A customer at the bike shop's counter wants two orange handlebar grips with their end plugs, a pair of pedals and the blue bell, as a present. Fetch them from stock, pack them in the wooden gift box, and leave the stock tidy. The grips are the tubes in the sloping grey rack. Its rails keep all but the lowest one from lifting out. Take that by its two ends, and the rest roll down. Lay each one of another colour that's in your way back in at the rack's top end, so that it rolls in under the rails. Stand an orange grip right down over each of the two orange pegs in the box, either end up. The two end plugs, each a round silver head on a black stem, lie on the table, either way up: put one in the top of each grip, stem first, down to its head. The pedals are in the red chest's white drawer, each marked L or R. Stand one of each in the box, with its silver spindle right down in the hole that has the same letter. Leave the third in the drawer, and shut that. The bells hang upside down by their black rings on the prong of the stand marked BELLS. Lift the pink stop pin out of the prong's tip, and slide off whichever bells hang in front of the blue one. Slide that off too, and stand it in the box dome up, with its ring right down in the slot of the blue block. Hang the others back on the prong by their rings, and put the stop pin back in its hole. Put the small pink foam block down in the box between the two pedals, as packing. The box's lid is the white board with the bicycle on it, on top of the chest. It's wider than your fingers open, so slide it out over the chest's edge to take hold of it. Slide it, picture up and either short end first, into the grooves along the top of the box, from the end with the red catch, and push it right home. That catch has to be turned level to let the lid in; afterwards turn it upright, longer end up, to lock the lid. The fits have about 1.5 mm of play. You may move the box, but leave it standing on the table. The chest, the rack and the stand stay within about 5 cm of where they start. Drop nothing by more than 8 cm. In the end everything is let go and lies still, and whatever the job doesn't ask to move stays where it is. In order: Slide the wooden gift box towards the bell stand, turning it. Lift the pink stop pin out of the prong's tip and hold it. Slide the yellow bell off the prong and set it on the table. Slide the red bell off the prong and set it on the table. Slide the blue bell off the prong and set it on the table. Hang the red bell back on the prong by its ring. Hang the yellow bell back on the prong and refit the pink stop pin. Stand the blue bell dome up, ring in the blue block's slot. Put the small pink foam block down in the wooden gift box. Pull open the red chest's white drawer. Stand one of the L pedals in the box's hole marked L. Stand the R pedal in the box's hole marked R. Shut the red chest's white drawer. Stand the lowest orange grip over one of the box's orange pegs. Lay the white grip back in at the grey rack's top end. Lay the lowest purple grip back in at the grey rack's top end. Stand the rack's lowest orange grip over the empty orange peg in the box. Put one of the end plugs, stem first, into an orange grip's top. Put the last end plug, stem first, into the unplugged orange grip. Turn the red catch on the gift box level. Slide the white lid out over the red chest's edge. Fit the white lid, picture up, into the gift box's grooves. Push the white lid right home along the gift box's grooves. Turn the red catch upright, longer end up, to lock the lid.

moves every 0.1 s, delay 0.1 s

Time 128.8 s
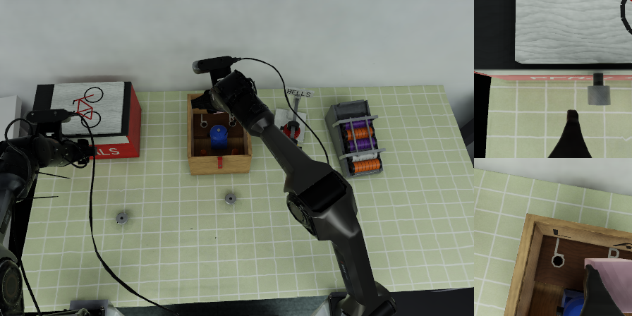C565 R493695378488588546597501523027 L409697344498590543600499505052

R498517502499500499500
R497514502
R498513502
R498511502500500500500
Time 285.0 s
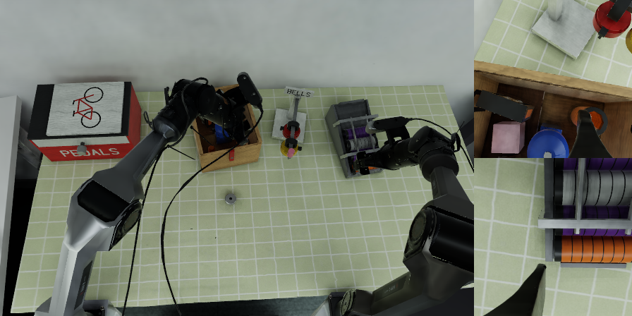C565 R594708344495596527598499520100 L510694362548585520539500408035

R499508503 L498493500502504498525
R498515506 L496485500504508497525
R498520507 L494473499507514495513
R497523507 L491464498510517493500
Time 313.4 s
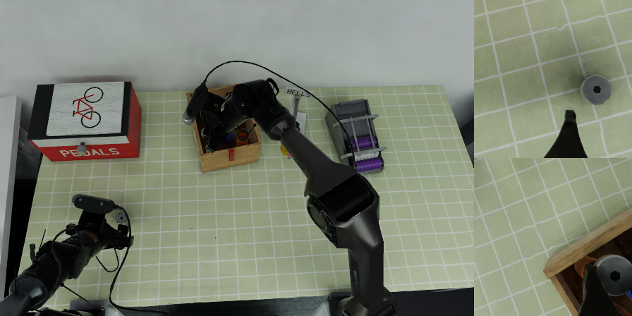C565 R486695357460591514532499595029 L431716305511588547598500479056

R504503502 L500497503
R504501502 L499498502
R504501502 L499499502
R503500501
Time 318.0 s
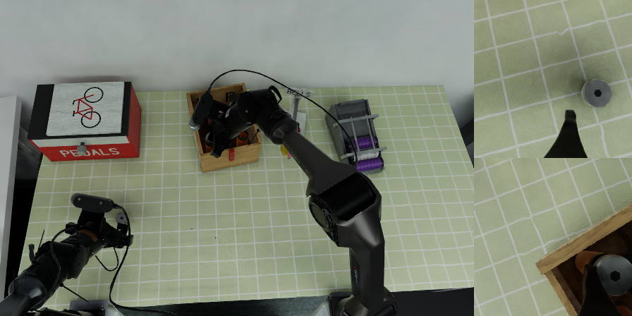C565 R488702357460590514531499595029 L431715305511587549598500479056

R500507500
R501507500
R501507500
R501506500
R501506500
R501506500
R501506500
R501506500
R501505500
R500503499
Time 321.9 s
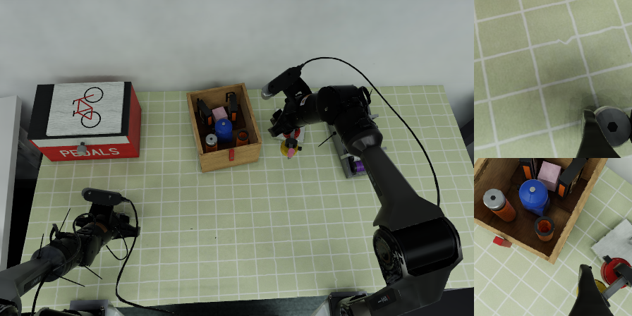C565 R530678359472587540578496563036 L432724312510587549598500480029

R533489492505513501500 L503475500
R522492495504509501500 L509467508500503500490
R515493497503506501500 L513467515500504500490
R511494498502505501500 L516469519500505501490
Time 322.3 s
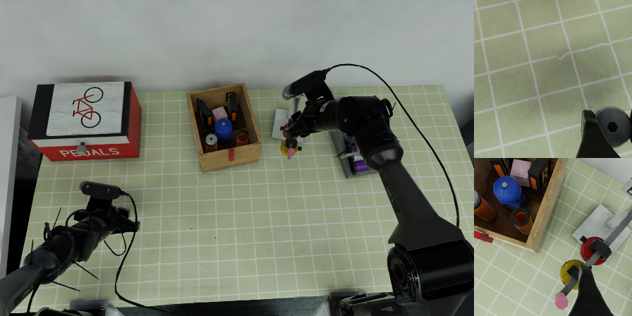C565 R539676356477586546585495553036 L433718314511586550598499480029

R508495498502503500500 L519471521500505501490
R505496499 L521472522499506501490
R503497499 L522474523499506501490
R503497500 L515484514498505501490
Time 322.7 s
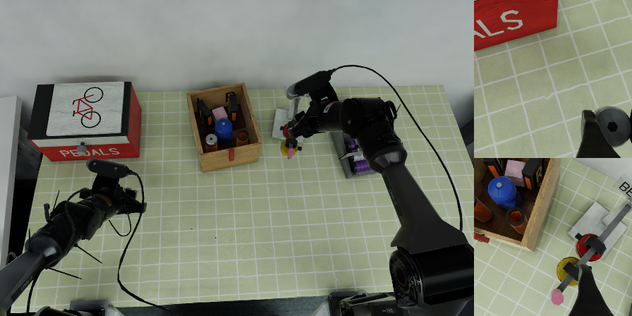C565 R541675356478585547586495550036 L439708323514585551597500475029

R502497500 L517487514498505501490
R502496500 L521486516498505500490
R502496500 L527481521498506500490
R502496500 L520486514499505500490
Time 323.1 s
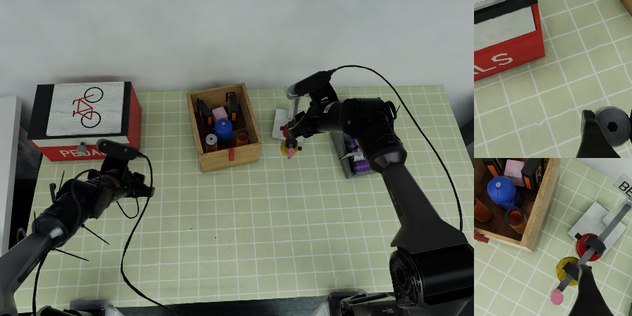C565 R541676356478585547586495550036 L445701331516585550595500469029

R502496500 L522488513498505501490
R502496500 L525489515498505501490
R502497500 L530485520498506501490
R502499500 L521489514499505501490
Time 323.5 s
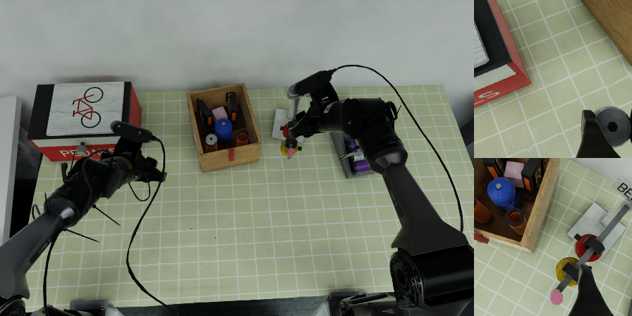C565 R541675356478585548587494550036 L453696339519585549593500464029

L523491513499505501490
L527492514498506501490
L534490518498507501490
L525493512499505501490
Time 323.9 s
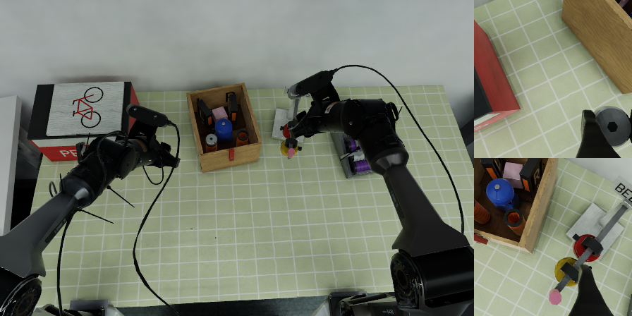C565 R541675356478585549587494549036 L461692346522585548591500460029

L527495510498505501490
L531496511498506501490
L537494515498507501490
L527496509499505501490
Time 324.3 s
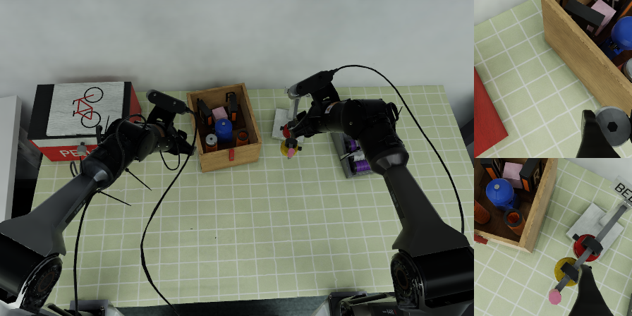C565 R541675356478585549587494549036 L470690352524585546589500454029

L529498507499505501490
L533499507498506501490
L540499510498507502490
L528500506499505502490
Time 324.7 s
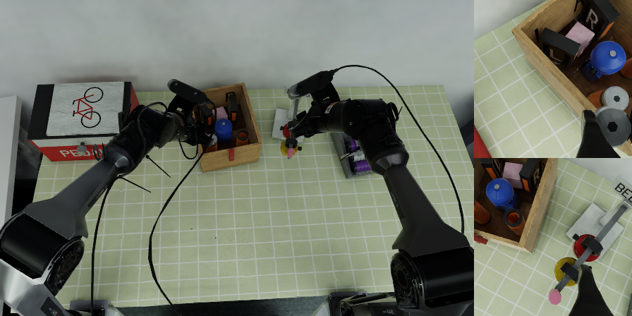C565 R541675356478585549587494549036 L481689357527585545586499449029

L529501503499505501490
L533502504499506501490
L541501505499508502490
L530501501499506502490
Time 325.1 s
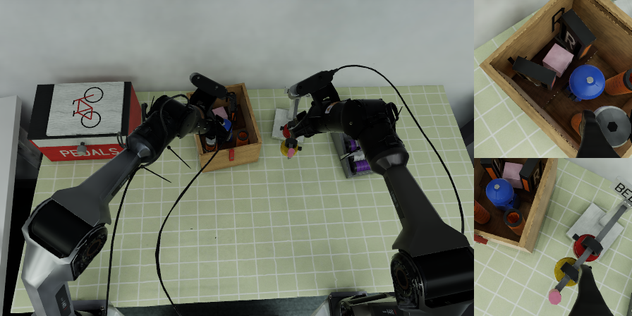C565 R541675356478585549587494549036 L492690361529586543583499445029

L528502497499506502490
L527502497499505502490
L528501497499505501490
L523501496499505501490
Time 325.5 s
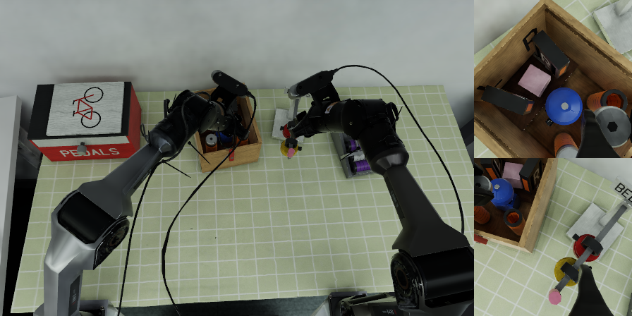C565 R541675356478585549587494549036 L502691363531586540580499440029

L516504496499504502490
L511507496500503501490
L509508495
L508508495
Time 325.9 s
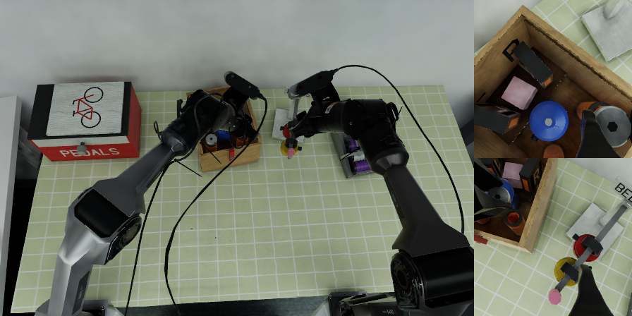C565 R541675356478585549587494549036 L507693363532586539578499437029

L508507496
L506508497
L504509497
L502508497
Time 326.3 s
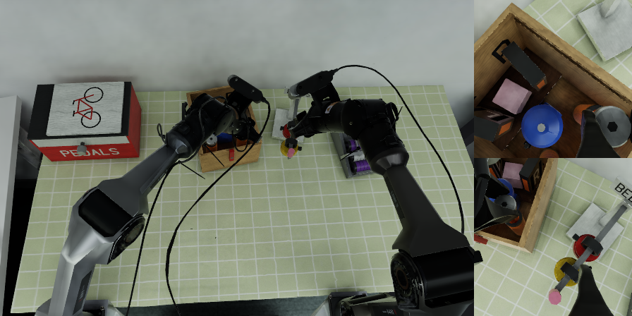C565 R541675356478585549587494549036 L509696363532586539577499436029

L501505497
L501502497
L502500497
L502500497
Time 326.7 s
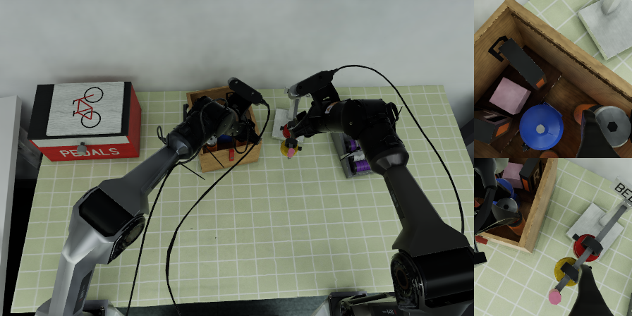C565 R541675356478585549587494549036 L509697363532586539577499436029

L501500497
L502500497
L501500497
L501499497
L501499497
L502499497
L501499497
L501499497
L502499497
L502499497
L501499497
L501499497
L501499497
L502499497
L502499497
L501499497
L501499497
L502499497
L501499497
L501499497
L501499497
L502501497
L502504497
L502505497
L502506498
L502504498
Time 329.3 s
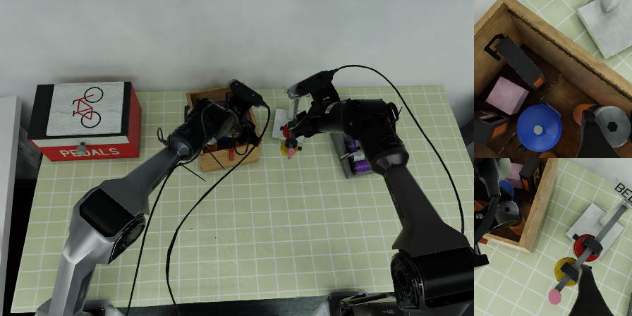C565 R541675356478585549587494549036 L509699362532586538577499436029

L502502498
L501502498
L501503498
L501505498
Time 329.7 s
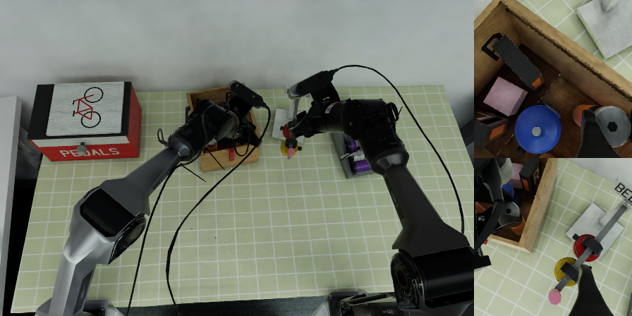C565 R541675356478585549587494549036 L509700362533586538577499436029

L501506498
L501507499
L501508499
L501507499
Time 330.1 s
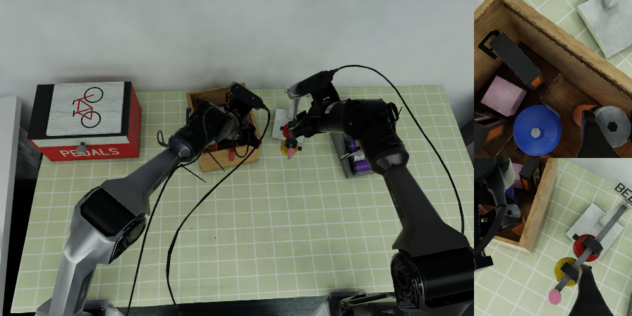C565 R541675356478585549587494549036 L509701362533586538577500436029

L501507498
L501507498
L501505498
L501503498
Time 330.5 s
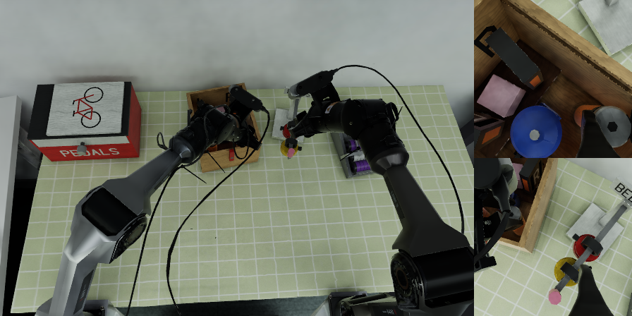C565 R541675356478585549587494549036 L509704362533586538577500436029

L501502498
hold
hold
hold
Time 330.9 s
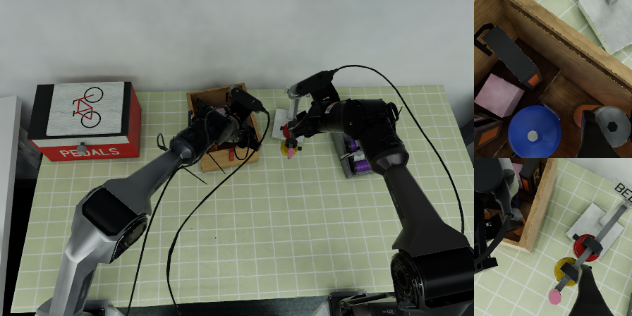C565 R541675356478585549587494549036 L509704362533586538577499436029

hold
L500500499500501500514
L500500499500501500507
hold
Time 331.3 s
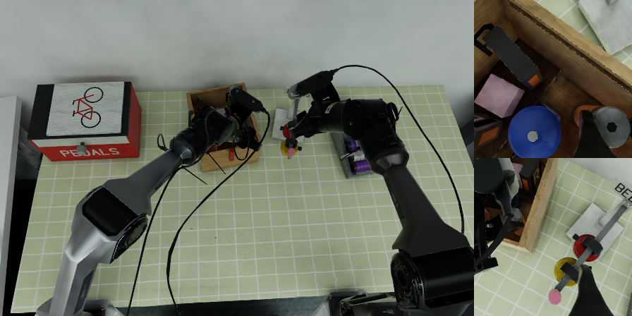C565 R541675356478585549587494549036 L509705362532586539577500436035

hold
hold
hold
hold
R490503502500503505464
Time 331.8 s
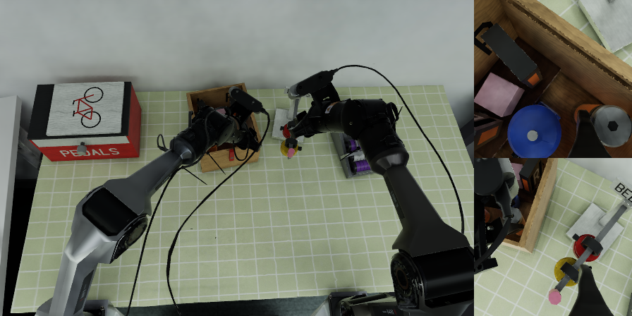C565 R541675356478585549587494549036 L509705362532586538577500436036

R480507504501505509464
R467511504501508514479 L500488500
R457514504500510518500 L500478500
R465511502500508515500 L500478499
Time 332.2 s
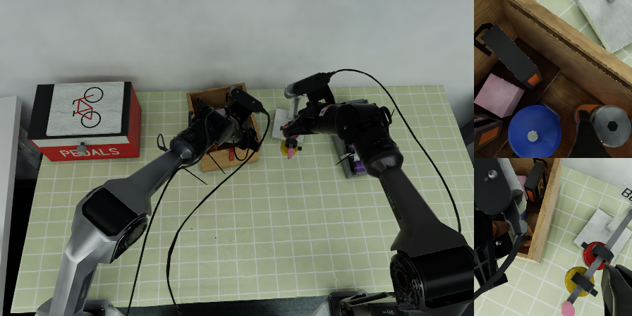C565 R536676357474582552590501543000 L509704362532586538576500436036

R468512500499509515500 L489475507500498500464
R467513498498509515500 L479475514500495500464
R471512499498508514500 L478479515499495500479
R472511497498508513500 L470484520499493500500
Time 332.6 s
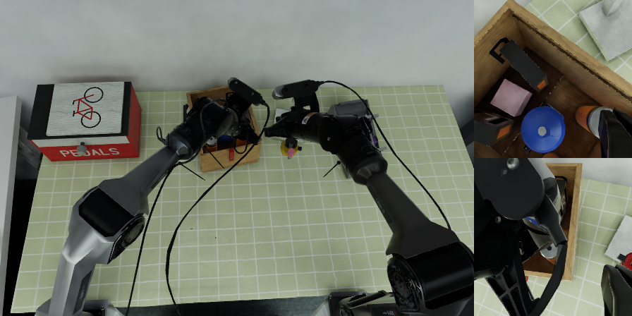C565 R526679356467577555593515534000 L507697364532586540577500437001

R474512496498507513500 L465489522499493500500
R473513495497508513500 L461492525500492500500
R479510496498506510500 L469493520500494500500
R480510495498506510500 L468492519500494500500
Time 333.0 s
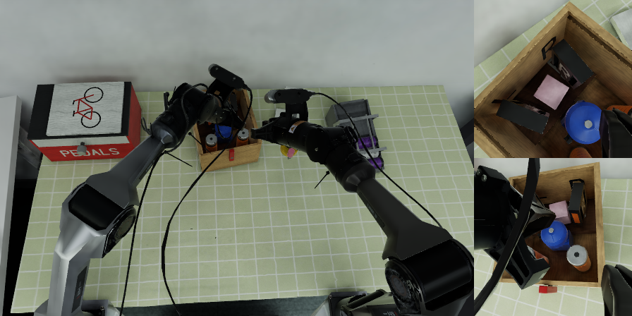C565 R519682355462573557593528525000 L497694371529586542582500443000

R480511494497507511500 L466491519500494500500
R478511493497508512500 L462490520500493499500
R482509494497506510500 L468491517500494499500
R483509494497507510500 L467491516500494499500
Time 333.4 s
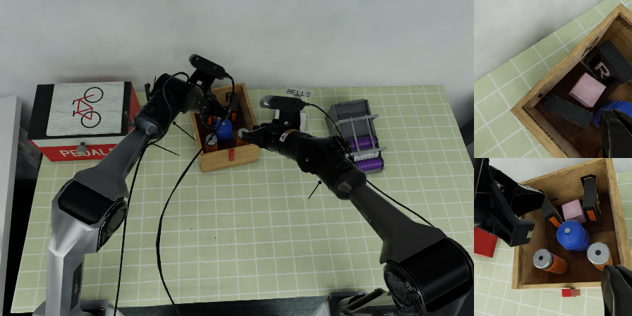C565 R514684353459570559591539517000 L487693377526586544586500448000

R483510493497507510500 L465491516500493500500
R481511491496509512500 L460490517500493500500
R485510493497506509500 L467491514500494500500
R486510493497506509500 L465490514500494500500
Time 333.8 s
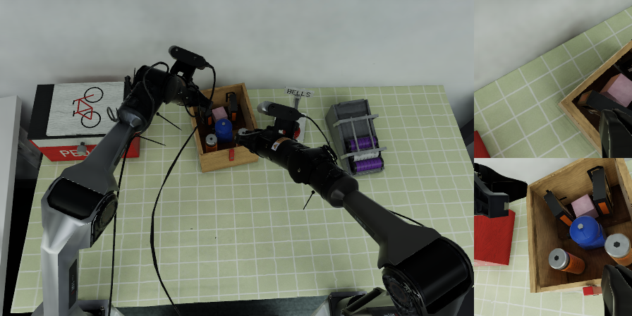C565 R509686350457566561587549508000 L476691382524585546589500454000

R486510492497507510500 L463490513500493499500
R484512490496509512500 L460490514500493499500
R487510492497507509500 L466492511500494499500
R489510493497507509500 L465492510500494500500
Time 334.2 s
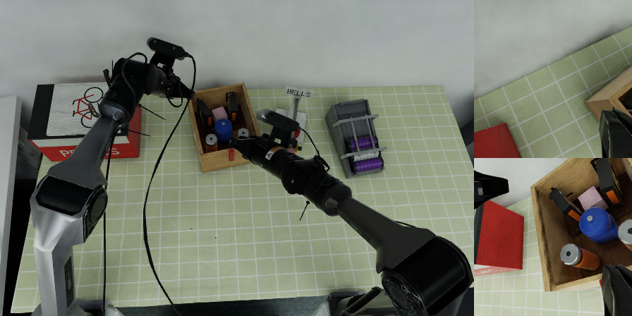C565 R506688348455563563581558500000 L465689386521585549592500461000

R489512492497508509500 L463491509500493500500
R488513491496509510500 L458490510501493500500
R490512492496507508500 L465491508501494499500
R492512493496507508500 L463491507501494499500
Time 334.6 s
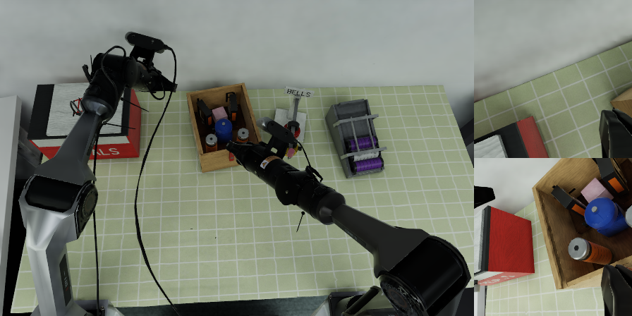C565 R503690345454560565575566493000 L455688389518585550594501466000

R492513492497508508500 L462493507500494499500
R491515490496509510500 L457494507500493500500
R493513492497507507500 L464495506500494500500
R494513493496508508500 L464494504500494500500
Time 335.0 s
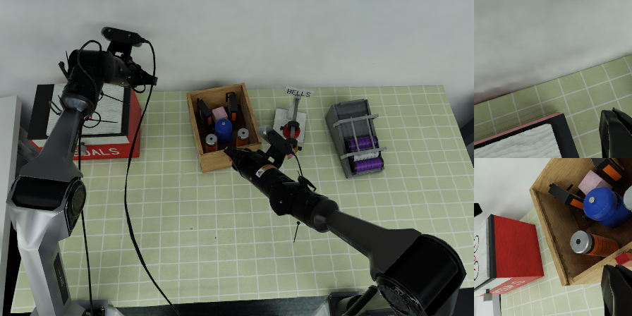C565 R501692343455557568566573482000 L441686392514584553596501473000

R494513492497508508500 L462493503500494500500
R494515491497509510500 L456492503500493499500
R495513493497507507500 L464493502500494499500
R496513493497508507500 L463493501500494499500
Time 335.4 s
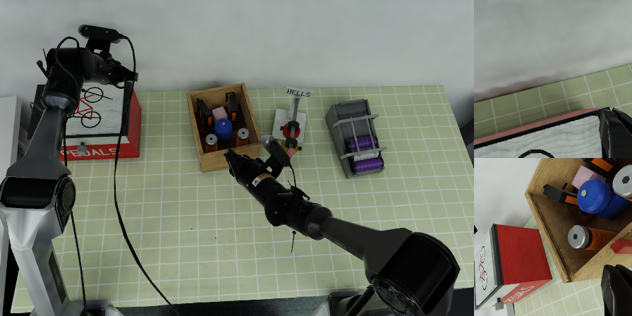C565 R500695341456555571557578475000 L431685393511584553598501479000

R496514493497508508500 L462493500500493500500
R496516492497510509500 L457493500500493500500
R497514494498508507500 L464494500500494500500
R497515495498508506500 L463495498499494500500
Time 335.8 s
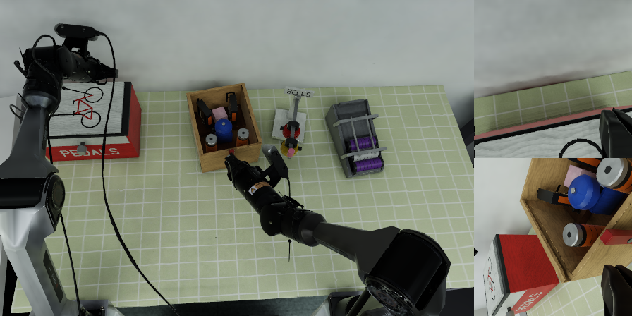C565 R500697339458552574547583468000 L419685393507584554599501486000

R497516495498509507500 L461497497499494499500
R497518494498510509500 L456498496499493499500
R498515495498508507500 L464499496499494499500
R498516496499508506500 L465501495499494500500
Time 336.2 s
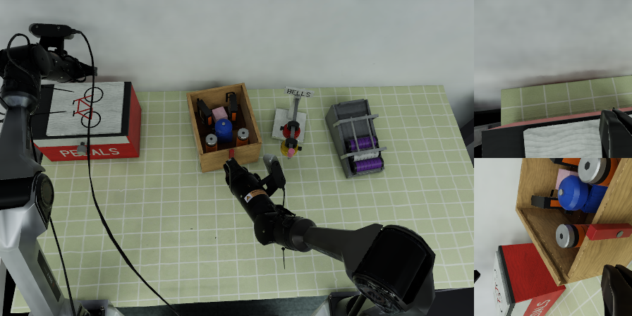C565 R499701337462549578534586462000 L405683392503583555600501494000

R498517497499508506500 L466502495498494499500
R497518497499508506500 L467503495498495499500
R498515498499506504500 L472503495498495499500
R498514498500505503500 L477505495498496499500
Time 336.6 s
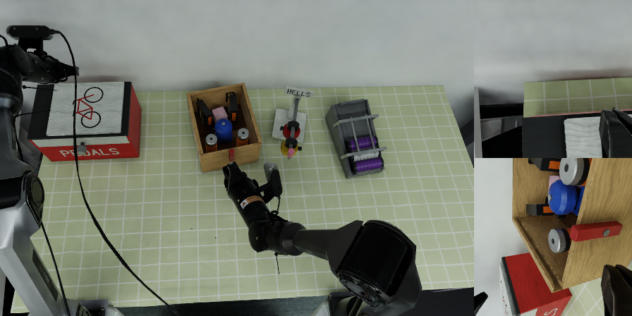C565 R498705337465547581524588460000 L395683391499583555600501500000

R497513499500505503500 L481506496498497499500
R497513499500504502500 L483507496498497499500
R497511499499504502500 L484507496498498499500
R496509499500503502500 L487506496498498499500
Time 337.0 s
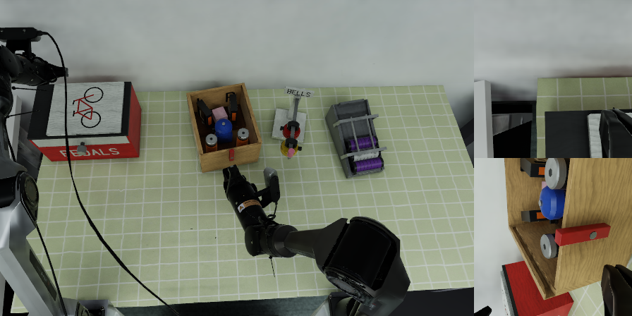C565 R499707337468545583519589459000 L390683390498584555600501502000

R496507500 L491506497
R495506500 L491507497498498499500
R495506500500501501500 L491507497497498499500
R494506500 L489508496497498499500
